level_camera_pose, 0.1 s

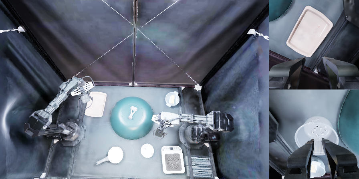R 232 1117 275, 15 99 5, -93 12 34, 14. L -337 1029 464, 0 100 2, -89 1 -46, 35. Camera 1236, 2 90 44, 100 -2 0
R558779319515599505407512534014 L416757366500600502411501454035

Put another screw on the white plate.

R564778327515599509402514514013 L416757366500600502411501454036
